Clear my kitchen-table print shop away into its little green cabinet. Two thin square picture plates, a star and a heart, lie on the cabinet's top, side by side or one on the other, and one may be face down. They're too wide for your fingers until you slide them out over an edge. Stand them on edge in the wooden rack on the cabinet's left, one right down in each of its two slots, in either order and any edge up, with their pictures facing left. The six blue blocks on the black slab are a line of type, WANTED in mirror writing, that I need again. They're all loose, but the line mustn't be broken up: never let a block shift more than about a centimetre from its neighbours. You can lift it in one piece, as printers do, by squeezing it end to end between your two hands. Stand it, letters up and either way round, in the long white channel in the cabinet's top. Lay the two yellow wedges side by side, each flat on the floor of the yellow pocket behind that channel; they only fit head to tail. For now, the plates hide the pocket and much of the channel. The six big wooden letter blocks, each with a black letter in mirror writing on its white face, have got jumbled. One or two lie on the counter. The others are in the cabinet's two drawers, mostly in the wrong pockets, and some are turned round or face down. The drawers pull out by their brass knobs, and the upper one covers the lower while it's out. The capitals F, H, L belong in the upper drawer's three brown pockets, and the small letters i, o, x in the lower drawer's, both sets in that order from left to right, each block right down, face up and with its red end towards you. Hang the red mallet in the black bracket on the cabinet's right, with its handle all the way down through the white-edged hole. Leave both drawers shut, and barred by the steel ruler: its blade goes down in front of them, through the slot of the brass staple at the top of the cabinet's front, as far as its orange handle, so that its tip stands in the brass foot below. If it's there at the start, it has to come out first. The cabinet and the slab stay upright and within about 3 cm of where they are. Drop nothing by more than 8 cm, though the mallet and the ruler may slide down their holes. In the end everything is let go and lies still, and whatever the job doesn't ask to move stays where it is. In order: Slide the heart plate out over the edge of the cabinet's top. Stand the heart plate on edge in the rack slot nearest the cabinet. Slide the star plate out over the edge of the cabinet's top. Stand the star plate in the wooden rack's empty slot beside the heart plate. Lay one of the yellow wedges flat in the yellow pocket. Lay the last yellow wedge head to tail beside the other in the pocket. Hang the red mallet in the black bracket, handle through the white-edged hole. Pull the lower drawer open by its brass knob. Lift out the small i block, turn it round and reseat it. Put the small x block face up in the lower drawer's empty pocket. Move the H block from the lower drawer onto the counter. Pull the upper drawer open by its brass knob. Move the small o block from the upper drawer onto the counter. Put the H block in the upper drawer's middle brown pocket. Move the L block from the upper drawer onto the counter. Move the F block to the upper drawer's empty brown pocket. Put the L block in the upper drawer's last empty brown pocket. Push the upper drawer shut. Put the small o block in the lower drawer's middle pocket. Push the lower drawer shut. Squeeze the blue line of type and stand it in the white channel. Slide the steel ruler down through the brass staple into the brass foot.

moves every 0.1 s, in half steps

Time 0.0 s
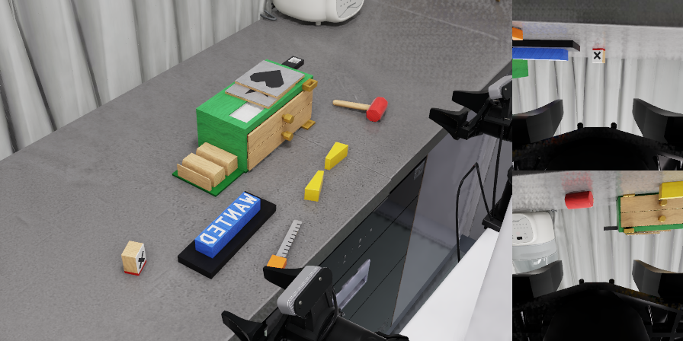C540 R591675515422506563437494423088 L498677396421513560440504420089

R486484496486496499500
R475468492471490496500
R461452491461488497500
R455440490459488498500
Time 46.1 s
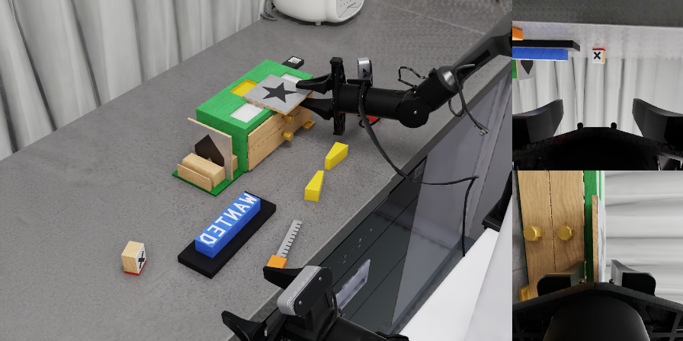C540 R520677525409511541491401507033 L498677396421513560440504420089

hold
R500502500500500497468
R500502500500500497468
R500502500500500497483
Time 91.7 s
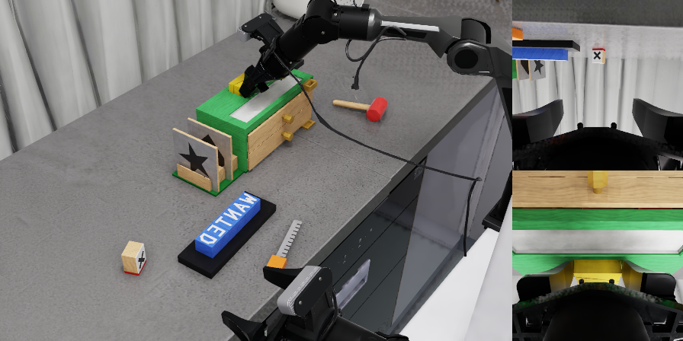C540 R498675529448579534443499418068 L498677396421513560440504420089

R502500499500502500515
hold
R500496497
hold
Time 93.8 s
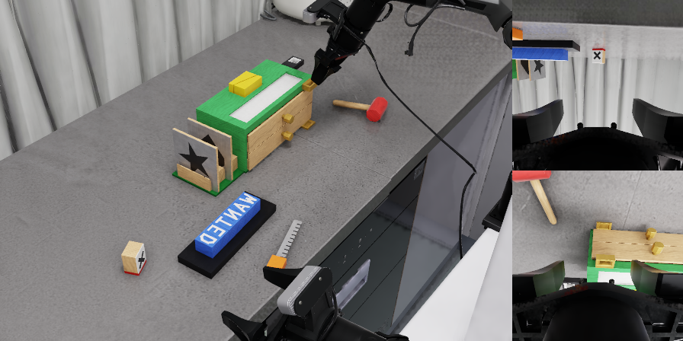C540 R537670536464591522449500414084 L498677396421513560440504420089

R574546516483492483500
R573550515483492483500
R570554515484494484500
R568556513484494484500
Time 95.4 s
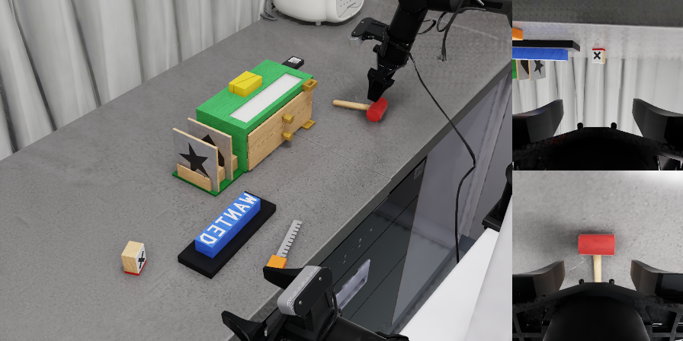C540 R566686545480597513457503410084 L498677396421513560440504420089

R512544495486500493500
R512544495485500492500
R512542495485500494500
R508538494485500494500
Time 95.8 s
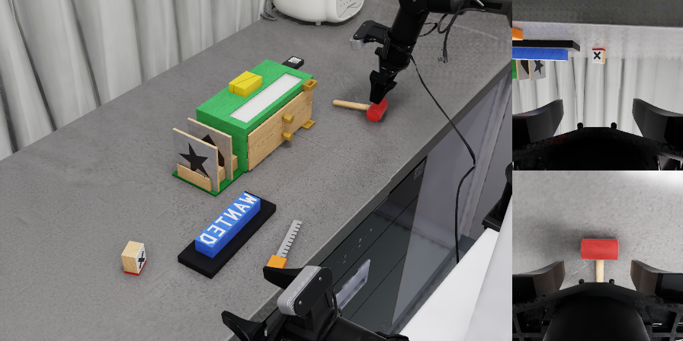C540 R567688546481597512457503410084 L498677396421513560440504420089

R505536491485500494500
R502534490485500494500
R502532490485500494500
R501532489486500496500
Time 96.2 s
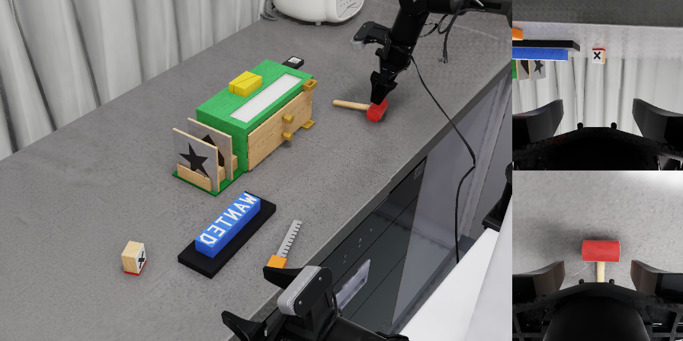C540 R568689546482598512458503409084 L498677396421513560440504420089

R502530490486502496500
R501524489489502496500
R502516490490502498500
R504508492493500498500
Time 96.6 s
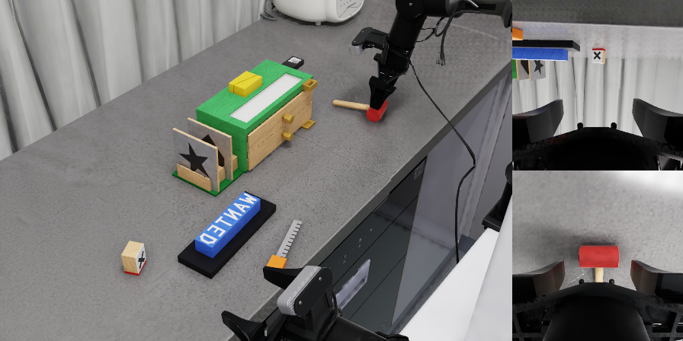C540 R568692546483598508457500410084 L498677396421513560440504420089

R502504493
R502502496
hold
hold
R498516501
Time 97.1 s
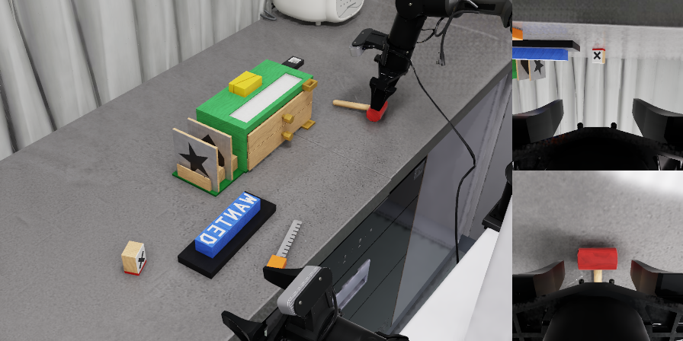C540 R568693545484599506457499410084 L498677396421513560440504420089

R497528503500498500500
R494532505
R494524508504496502500
R494518508
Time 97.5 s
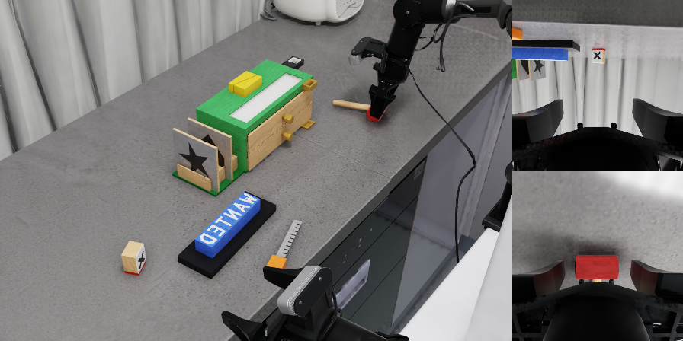C540 R568697545485599505458498409084 L498677396421513560440504420089

R492516506
R492516506
R492516506
R492516506
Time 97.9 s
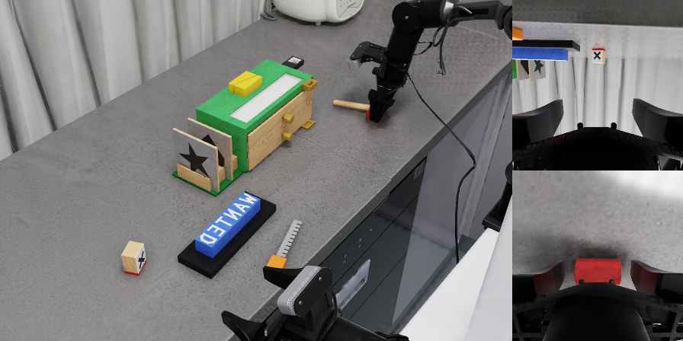C540 R568700545485599505459499409084 L498677396421513560440504420089

R493516504
R493510504
R493504504
R494500502
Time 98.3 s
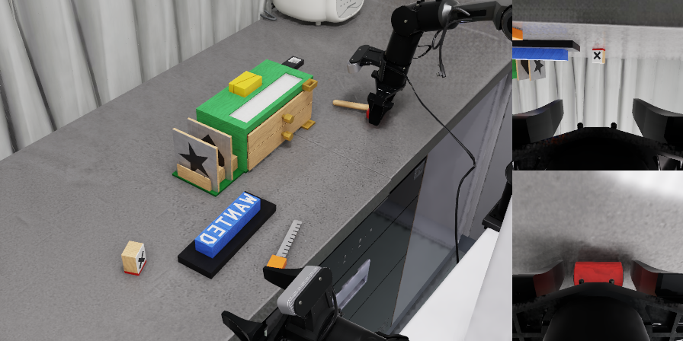C540 R568702546485599505459499409084 L498677396421513560440504420089

R494498502
R494498502
R494498502
R496498501
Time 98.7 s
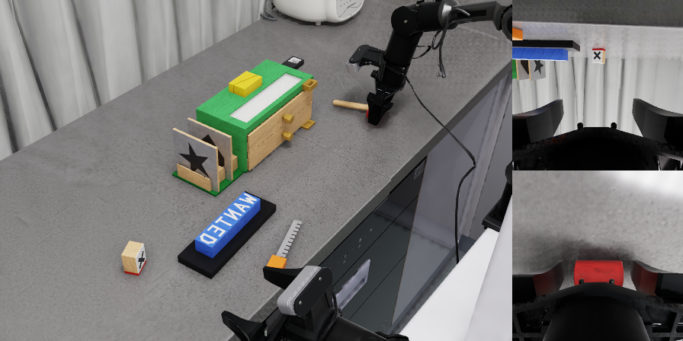C540 R568702546484599506459499409084 L498677396421513560440504420089

hold
hold
hold
R500500500500500500460
R500500500500500500460
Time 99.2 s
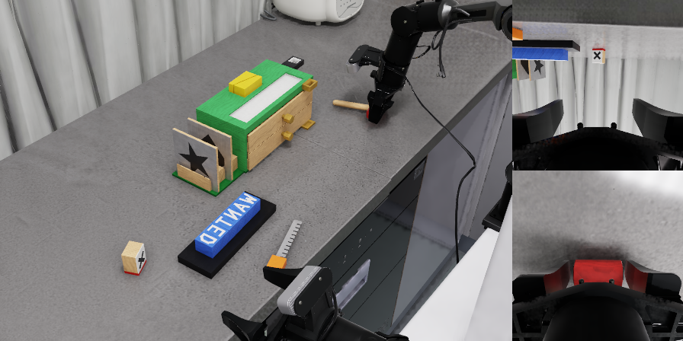C540 R567702546484598506459499409062 L498677396421513560440504420089

R500500500500500500460
R500500500500500500460
R500500500500500500460
R500500500500500500460
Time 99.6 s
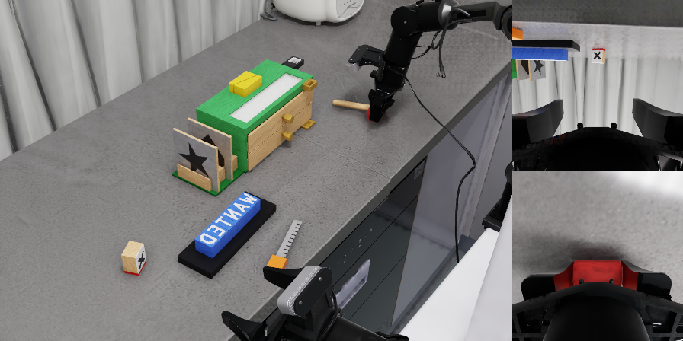C540 R567702546484598506459499409055 L498677396421513560440504420089

R500474500
R502450499
R486446499494514508490
R472452498489528515490
R463462497484540521490
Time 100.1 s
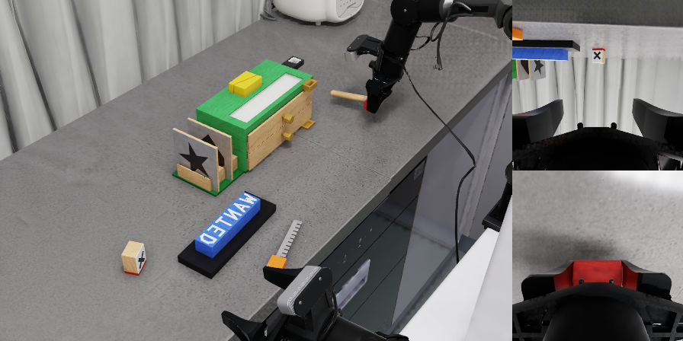C540 R564696545480598504453494412055 L498677396421513560440504420089

R459464498484546524490
R462464498481546524490
R463462502479546525490
R464460504478544524490
